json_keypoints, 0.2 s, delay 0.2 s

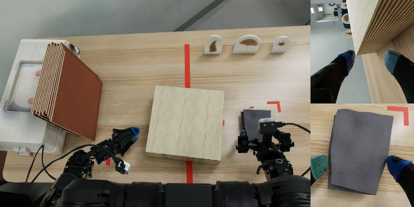R 255 -236 33, 73 1 -68, 5 -100 4, 82. L 244 160 77, 53 -81 -25, -13 22 -97, 44. Camera 1 5 928, 37 10 -92, 2 -99 -11
{"right": {"points": [167.4, -236.8, 115.0, 252.8, -184.9, 31.3, 257.7, -286.6, 35.3]}, "left": {"points": [179.5, 256.3, 107.6, 239.2, 166.5, 46.0, 247.9, 152.6, 108.2]}}

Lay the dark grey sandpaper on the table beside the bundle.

{"right": {"points": [168.2, -241.4, 89.9, 254.0, -181.3, 8.0, 260.9, -295.7, 11.5]}, "left": {"points": [179.6, 256.4, 107.6, 239.3, 166.5, 46.3, 247.9, 152.7, 107.9]}}
